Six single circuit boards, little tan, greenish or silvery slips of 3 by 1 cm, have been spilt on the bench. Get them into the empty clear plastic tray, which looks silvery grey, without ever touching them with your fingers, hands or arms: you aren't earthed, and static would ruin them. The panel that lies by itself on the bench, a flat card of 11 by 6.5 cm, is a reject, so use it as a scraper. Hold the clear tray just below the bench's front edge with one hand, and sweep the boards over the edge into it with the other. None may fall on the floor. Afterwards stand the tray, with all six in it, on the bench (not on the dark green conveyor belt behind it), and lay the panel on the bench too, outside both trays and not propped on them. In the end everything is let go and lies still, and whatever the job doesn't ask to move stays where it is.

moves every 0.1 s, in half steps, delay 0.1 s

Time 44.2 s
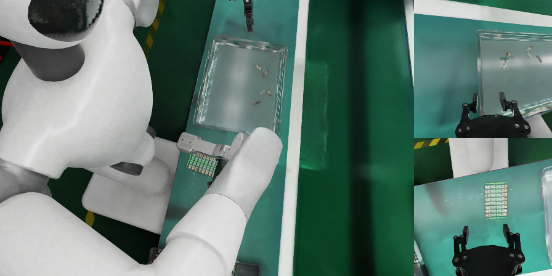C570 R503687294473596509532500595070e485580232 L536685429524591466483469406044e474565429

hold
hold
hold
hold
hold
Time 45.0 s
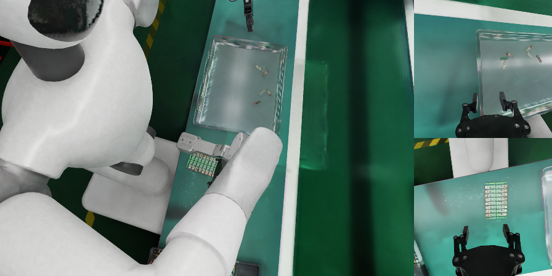C570 R503687294473596509532500595070e485580232 L536685429524591466483469406044e474565429

done
